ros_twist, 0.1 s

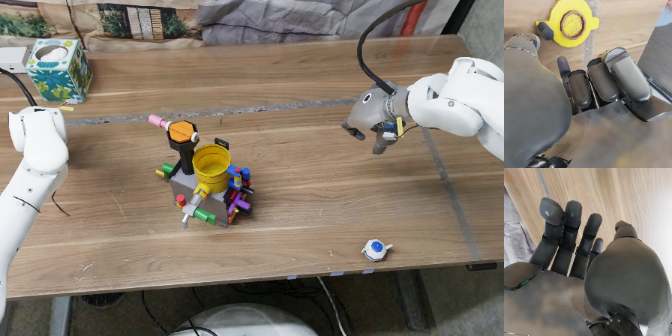R 504 -275 208, -13 5 -99, 89 44 -10, 30, tips -72 143 235, -73 184 233, -92 134 186, -105 129 163, -107 127 139. L 622 421 63, -24 25 -94, 72 70 0, 30, tips -72 141 219, -71 184 220, -36 153 135, -15 153 131, 1 157 123. Camera 23 -17 876, 55 -3 -84, -5 -100 0

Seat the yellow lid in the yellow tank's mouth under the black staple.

right_twist: {linear: {x: 0.000, y: 0.000, z: 0.000}, angular: {x: 0.00, y: 0.00, z: 0.00}}
right_gripper: {position: 0.033}
right_thumb: {thumb_x: 0.000, thumb_y: 0.000, thumb_z: 0.000}
right_index: {index_x: 0.000, index_y: 0.000, index_z: 0.000}
right_middle: {middle_x: 0.000, middle_y: 0.000, middle_z: 0.000}
right_ring: {ring_x: 0.000, ring_y: 0.000, ring_z: 0.000}
right_little: {little_x: 0.000, little_y: 0.000, little_z: 0.000}
left_twist: {linear: {x: -0.012, y: 0.017, z: -0.064}, angular: {x: 0.00, y: 0.00, z: 0.00}}
left_gripper: {position: 0.030}
left_thumb: {thumb_x: 0.000, thumb_y: 0.000, thumb_z: 0.000}
left_index: {index_x: 0.000, index_y: 0.000, index_z: 0.000}
left_middle: {middle_x: 0.000, middle_y: 0.000, middle_z: 0.000}
left_ring: {ring_x: 0.000, ring_y: 0.000, ring_z: 0.000}
left_little: {little_x: 0.000, little_y: 0.000, little_z: 0.000}
